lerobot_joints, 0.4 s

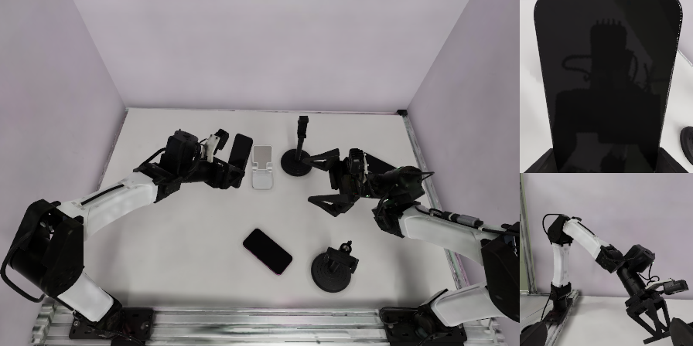R joints 31 87 43 69 -58 20, 247 -84 332, -3 98 22, 100 3 1, 93. L joints -29 96 65 -5 26 -12, 374 104 179, 41 -73 -54, -63 -66 41, 72. Camera -103 34 888, 55 -1 -84, 0 -100 1
{"right_j1.pos": 30.5, "right_j2.pos": 87.4, "right_j3.pos": 43.3, "right_j4.pos": 68.6, "right_j5.pos": -58.5, "right_j6.pos": 19.9, "right_grip.pos": 99, "left_j1.pos": -29.4, "left_j2.pos": 96.1, "left_j3.pos": 64.7, "left_j4.pos": -4.8, "left_j5.pos": 25.8, "left_j6.pos": -11.7, "left_grip.pos": 76}

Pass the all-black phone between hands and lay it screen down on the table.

{"right_j1.pos": 35.9, "right_j2.pos": 87.7, "right_j3.pos": 46.9, "right_j4.pos": 64.8, "right_j5.pos": -51.8, "right_j6.pos": 18.9, "right_grip.pos": 99, "left_j1.pos": -33.6, "left_j2.pos": 90.7, "left_j3.pos": 57.7, "left_j4.pos": 16.1, "left_j5.pos": 33.6, "left_j6.pos": -11.1, "left_grip.pos": 62}
